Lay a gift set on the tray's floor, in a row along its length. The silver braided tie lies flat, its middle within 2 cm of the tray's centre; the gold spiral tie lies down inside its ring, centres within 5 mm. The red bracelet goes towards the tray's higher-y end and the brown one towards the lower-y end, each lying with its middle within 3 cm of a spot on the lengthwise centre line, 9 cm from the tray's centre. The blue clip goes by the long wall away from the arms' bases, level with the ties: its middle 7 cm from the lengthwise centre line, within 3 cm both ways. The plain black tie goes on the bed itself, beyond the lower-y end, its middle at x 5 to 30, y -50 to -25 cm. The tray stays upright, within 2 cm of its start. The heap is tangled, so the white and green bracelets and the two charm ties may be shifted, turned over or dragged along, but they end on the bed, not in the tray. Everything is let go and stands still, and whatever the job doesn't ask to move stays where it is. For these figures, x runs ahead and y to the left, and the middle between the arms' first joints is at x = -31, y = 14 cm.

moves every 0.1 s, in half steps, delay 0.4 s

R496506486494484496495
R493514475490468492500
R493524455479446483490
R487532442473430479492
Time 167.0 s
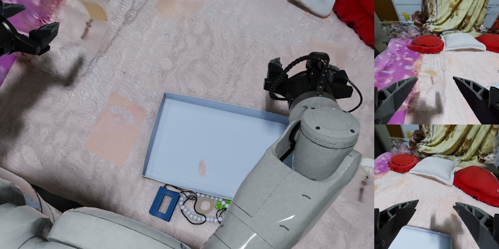C572 R553680337510558581599499488079e494642227 L425678364539556573588500453078e367632244

R493534437471426476488
R492534440469424477492
R491530447469424477488
R495528450472424478492
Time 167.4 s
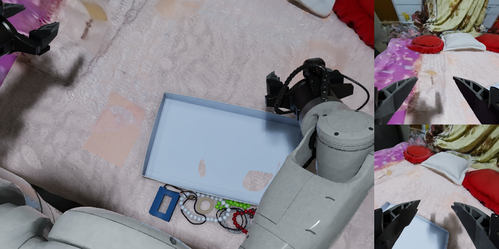C572 R549682332490565575598493519070e507638222 L425678364539556573588500453078e367632244

R492526453472424478488
R493524455472426478492e566450543
R489522457477424478488e556452540
R493524451478424477492
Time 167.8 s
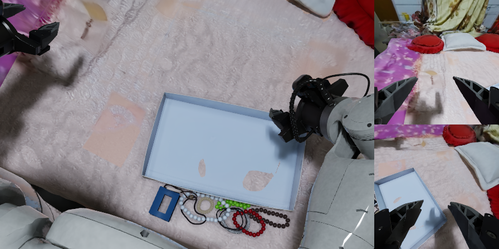C572 R546689320467582547570488570056e527628222 L425678364539556573588500453078e367632244

R485532443491422480492
R479536435504418485495
R477540427508418488493e528456465
R477538427506418489495e529454467
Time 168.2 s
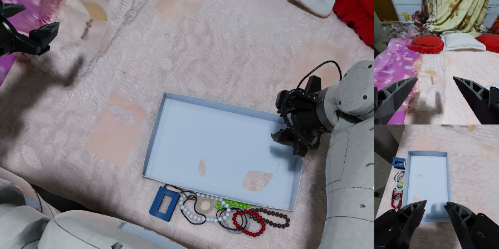C572 R543694309464593511521496598042e538619229 L425678364539556573588500453078e367632244

R484534431504418485494
R479532439507418486500
R475532441506418489493
R477532440506418489495
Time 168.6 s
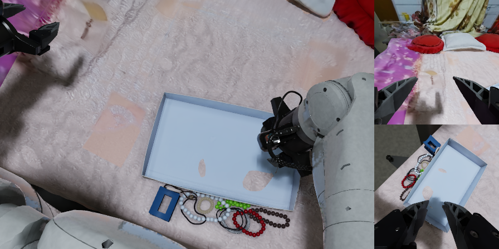C572 R539702298474596496462493592033e542614226 L425678364539556573588500453078e367632244

R478530446507424490494e516466482
R478530446505428491500e520460491
R486534445501458493500
R480542443497488499500
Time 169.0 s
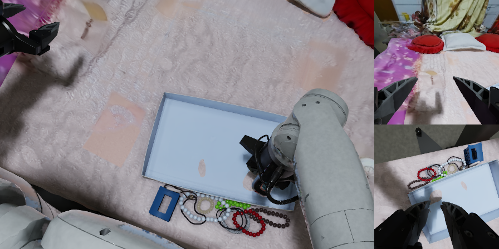C572 R537707288488599491420496560027e544610221 L425678364539556573588500453078e367632244

R485536454
R492526468e507490506
R498514486e509490509
R506504493
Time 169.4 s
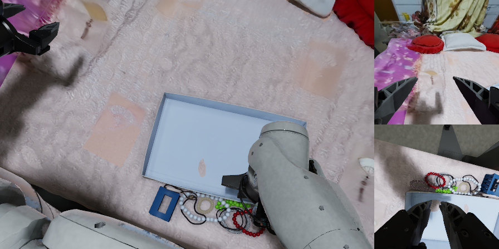C572 R532715277498600493401500517022e546605218 L425678364539556573588500453078e367632244

R505500502
R504500500
hold
hold
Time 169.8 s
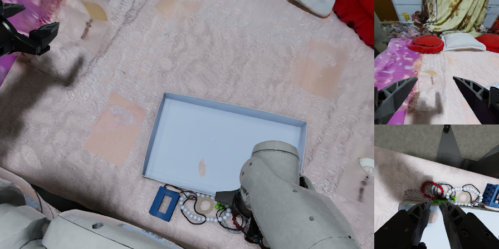C572 R530719272498600491401499517022e546604218 L425678364539556573588500453078e367632244

hold
R501520493
R499540487
R492552482
R491552480
R493540484
R493530490e500508513
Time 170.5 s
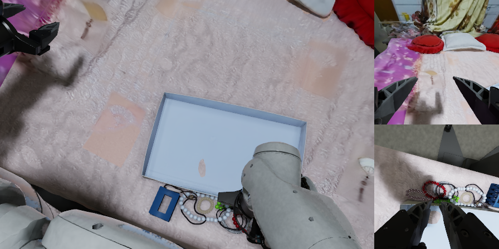C572 R532722272499600492401500517022e546605218 L425678364539556573588500453078e367632244

R494522496e503504516
R498518501
R497510503500500500495
R496504502500500500495
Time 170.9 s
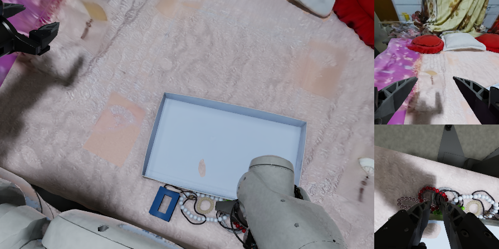C572 R531730268499600491401500517022e544609219 L425678364539556573588500453078e367632244

R496500502500500500495
R496500502500500500495
R496500502501500502495
R495500502501500502495
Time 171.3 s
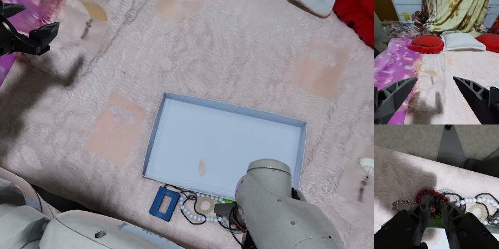C572 R531733268499600491401500517020e544610221 L425678364539556573588500453078e367632244

R498500501502500499495
R500500500502500499495
R497500499500500500495
R505486498500500500508
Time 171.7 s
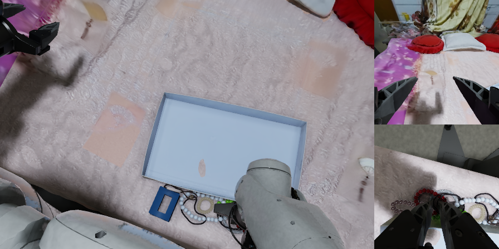C572 R530733268498600491401500517013e544610221 L425678364539556573588500453078e367632244

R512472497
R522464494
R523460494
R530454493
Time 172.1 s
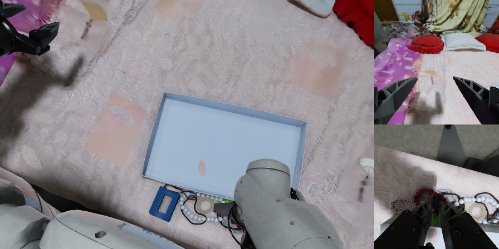C572 R530733268499600492401500517012e544609221 L425678364539556573588500453078e367632244

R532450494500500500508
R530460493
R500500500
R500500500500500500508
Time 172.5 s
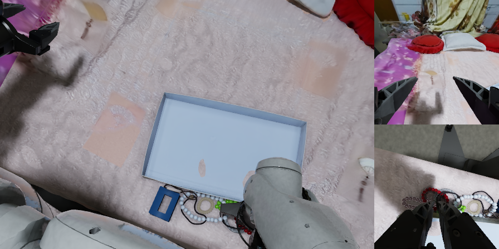C572 R534726267498600492401500517010e547604219 L425678364539556573588500453078e367632244

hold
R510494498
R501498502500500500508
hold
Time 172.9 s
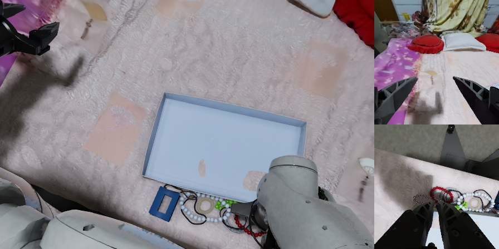C572 R538721267499600492401500517009e549598218 L425678364539556573588500453078e367632244

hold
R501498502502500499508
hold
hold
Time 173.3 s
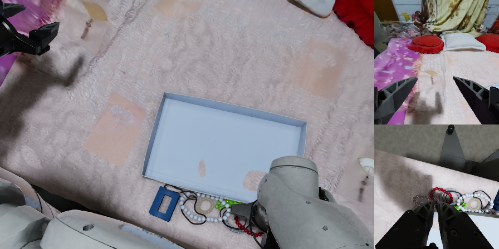C572 R537721266498600491401500517007e549598218 L425678364539556573588500453078e367632244

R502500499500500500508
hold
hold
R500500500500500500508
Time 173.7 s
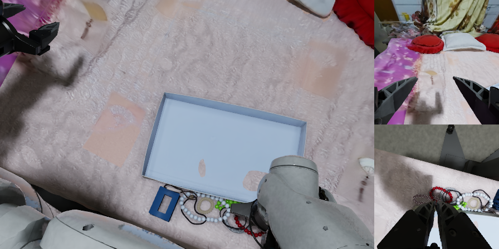C572 R537720266498600492401500517005e549598218 L425678364539556573588500453078e367632244

hold
hold
R500502500500500500508
hold
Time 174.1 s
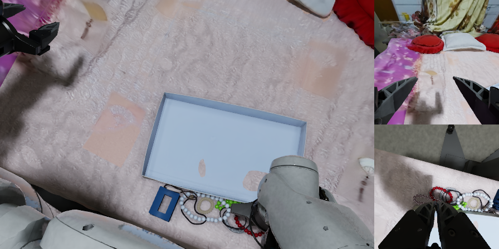C572 R537720266498600492401500517003e549598218 L425678364539556573588500453078e367632244

hold
R499500498500500500508
hold
hold
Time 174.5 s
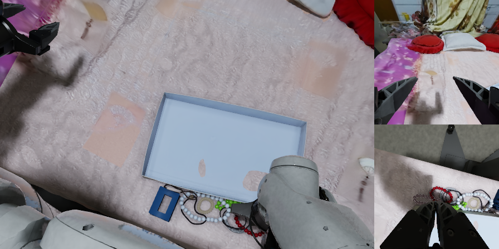C572 R537720266498600492401500517002e549598218 L425678364539556573588500453078e367632244

R500500500500500500508
hold
R487510506500504500514
R476520511500510500514
R469528514501510502515
R475532512501510502508
R483536506498506501505
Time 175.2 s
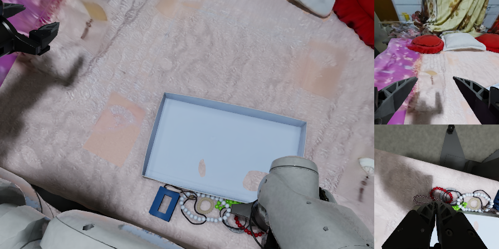C572 R537721266499600492401500517002e549599218 L425678364539556573588500453078e367632244

R489538501
R496532500
R497524499
R500518500e501504513
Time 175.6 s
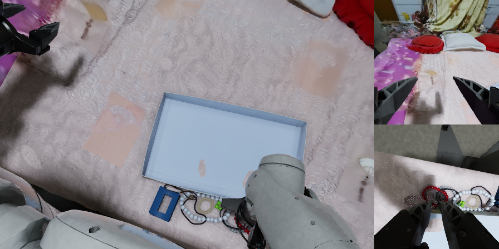C572 R533725269498600492403500523019e547604219 L425678364539556573588500453078e367632244

R500516500e502502514
R501508502500500500495
R499504503502500499495
R499502503502500499494
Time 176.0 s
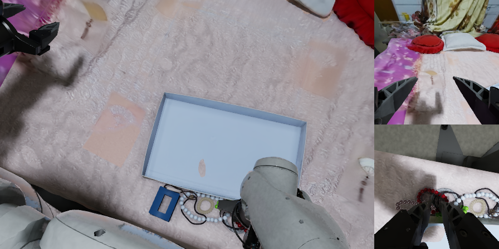C572 R532732268498600491403500524020e545609221 L425678364539556573588500453078e367632244

R498500501500500500494
R497500499500500500494
R497500499500500500495
R497500499501500502495
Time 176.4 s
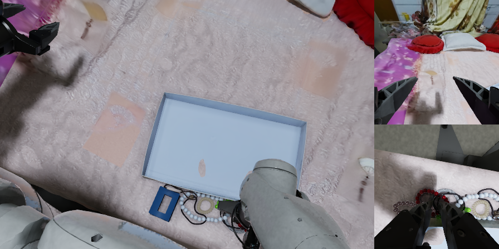C572 R532733268498600492403500524016e545609222 L425678364539556573588500453078e367632244

R498500501501500502495
R502500499500500500507
R508486498
R514472496
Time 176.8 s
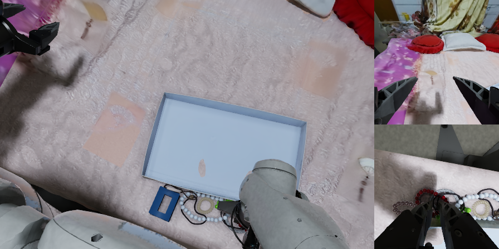C572 R532733268498600492403500524013e545609222 L425678364539556573588500453078e367632244

R520462495
R524460495
R529454496
R532450494
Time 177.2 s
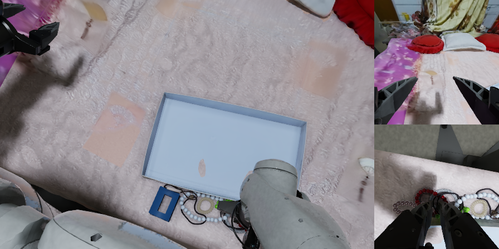C572 R532732268498600492403500524013e546607222 L425678364539556573588500453078e367632244

R528458494
R521470497
R508484498
R503494501
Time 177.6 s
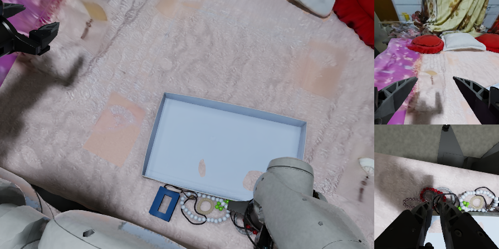C572 R536725267498600492403500524013e548601220 L425678364539556573588500453078e367632244

hold
hold
hold
hold
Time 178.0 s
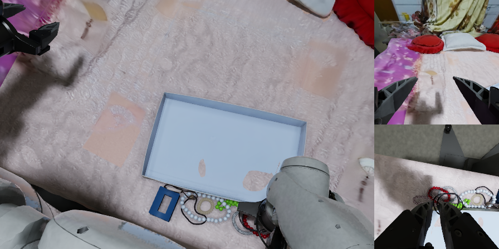C572 R540719266498600492403500524013e550595218 L425678364539556573588500453078e367632244

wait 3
R520492515
R538486531
R570484558
R584486574501502497500
R594492585515528489500
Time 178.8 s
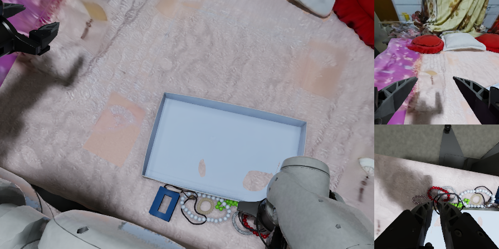C572 R540718266497600492403499524013e550595219 L425678364539556573588500453078e367632244

R591498584527550483500
R591506573528554480500
R590512571527552481500
R580518569526548484500
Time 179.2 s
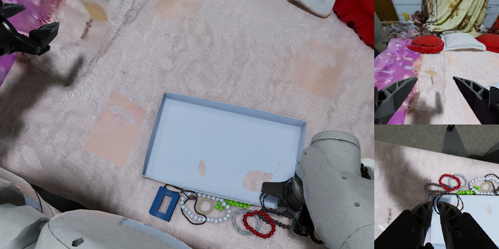C572 R554716277498600493404500527013e550598222 L425678364539556573588500453078e367632244

R573520563524546485500
R556526549517536490500
R542532538515526493500
R532538532509514496500
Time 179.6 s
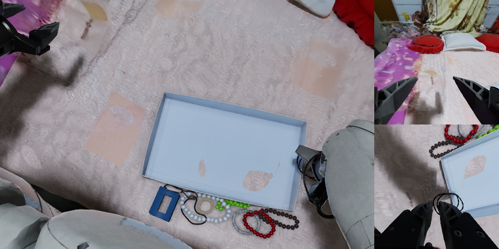C572 R573717293513598512421503561012e549603225 L425678364539556573588500453078e367632244

R527542525
R521546521
R519548518
R509540511
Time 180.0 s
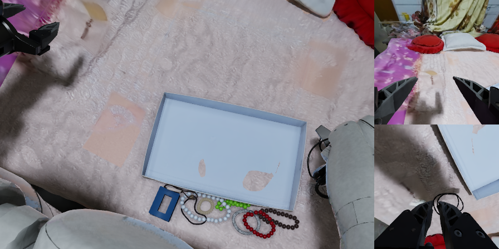C572 R584721302523595519437500577012e545611230 L425678364539556573588500453078e367632244

R506528508
R502516505497500499514
R499506503497500499514
R498502501500500500509
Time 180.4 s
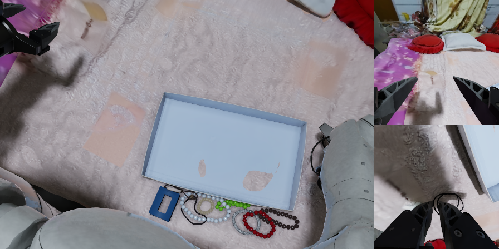C572 R589730306524595520438499578012e541618241 L425678364539556573588500453078e367632244

hold
hold
hold
hold
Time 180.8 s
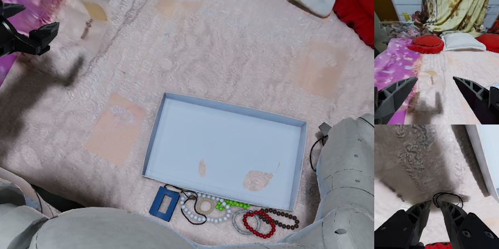C572 R590733307524595519438500579025e539619245 L425678364539556573588500453078e367632244

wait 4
R492478493
R483456486
R462436460
R441430434
R431454417494518520500
R431478417487540539500
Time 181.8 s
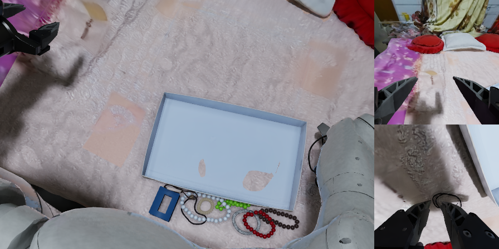C572 R588732306524595519439500579025e539619244 L425678364539556573588500453078e367632244

R442488421487550543500
R441494419489552543500
R441498410487550543496
R441498410487550543500
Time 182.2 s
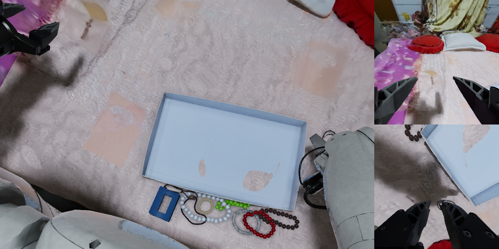C572 R576720293516598514448496586025e546608225 L425678364539556573588500453078e367632244

R451502417485548540500
R456508423486546537500
R456516439493528523500
R459524444496510506500
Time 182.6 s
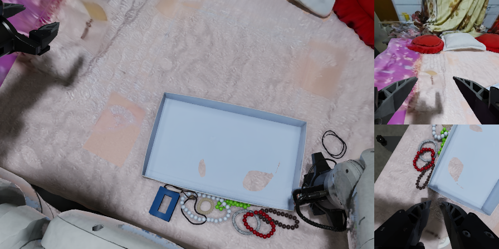C572 R562719277486599506487492599023e547604219 L425678364539556573588500453078e367632244

R462520460
R471516471e491506484
R490508487e491508491
R493502499
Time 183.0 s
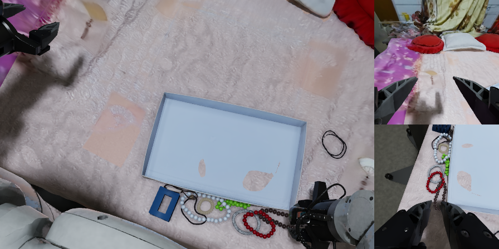C572 R552722264467594506514499599022e546602215 L425678364539556573588500453078e367632244

hold
hold
hold
hold
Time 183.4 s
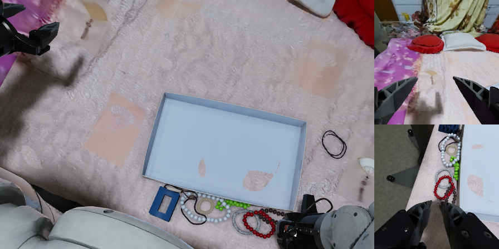C572 R548724259467594505514500599022e545603212 L425678364539556573588500453078e367632244

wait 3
R488516499
R478532499500502500500
R470540501
R474540501501504502500
R481530502
R487522501
R495516502
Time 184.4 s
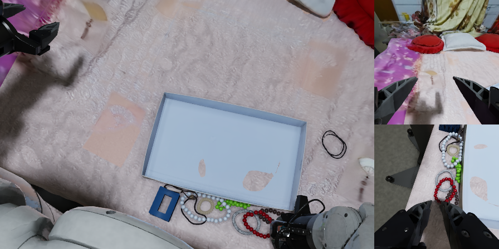C572 R545728259467594505514500599022e543605212 L425678364539556573588500453078e367632244

R495516502
R496510502500502500484
R499504503500502500484
R501500502500500500493
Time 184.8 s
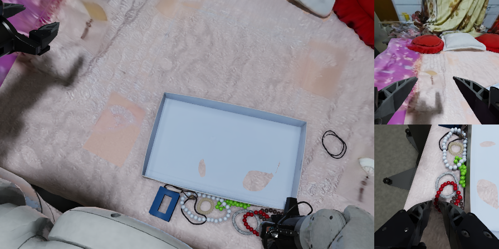C572 R541734259466594506516500599022e541610213 L425678364539556573588500453078e367632244

hold
hold
hold
R500484500
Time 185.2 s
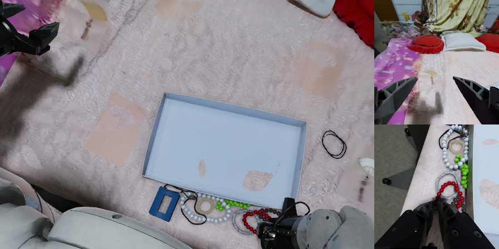C572 R541735259466594506516500599009e540611213 L425678364539556573588500453078e367632244

R500466500
R504440498
R503426497
R502426495
R502434495
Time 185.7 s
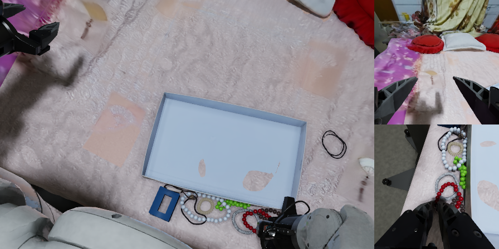C572 R540733260466594506517500599008e541609213 L425678364539556573588500453078e367632244

R500452496
R502468495
R500484496
R502494499
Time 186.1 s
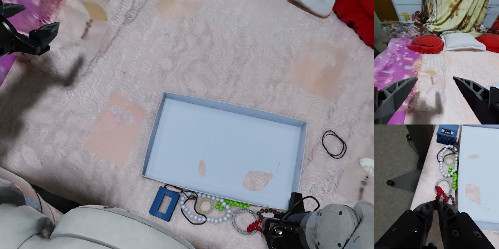C572 R541720260466594506517500599008e546597210 L425678364539556573588500453078e367632244

hold
hold
hold
hold
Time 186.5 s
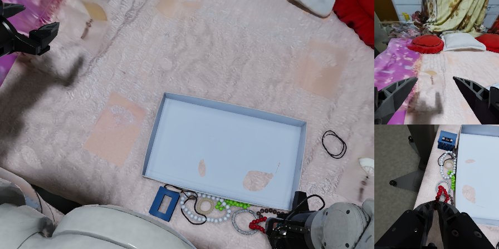C572 R541714259466594506516500599008e549590210 L425678364539556573588500453078e367632244

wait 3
R485482516
R471464533
R447468566
R431482589
R413490612
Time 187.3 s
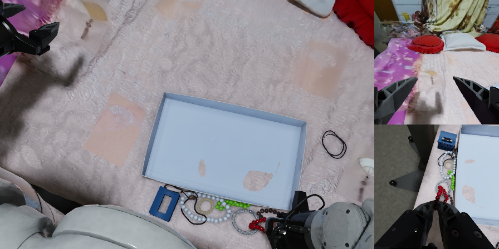C572 R540714260466594506517500599008e549590210 L425678364539556573588500453078e367632244

R414494619
R412496620
R412494620
R415496616
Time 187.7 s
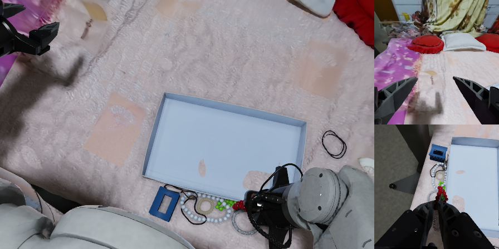C572 R532709270467594504516502599008e549593211 L425678364539556573588500453078e367632244

R420498609
R432512593
R443526577
R463556548
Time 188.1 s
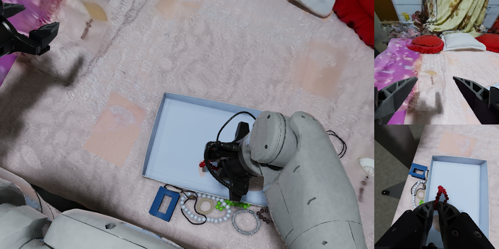C572 R515709291467594504516501599008e542612219 L425678364539556573588500453078e367632244

R474578530
R488580499
R493570484
R500558476e478516495
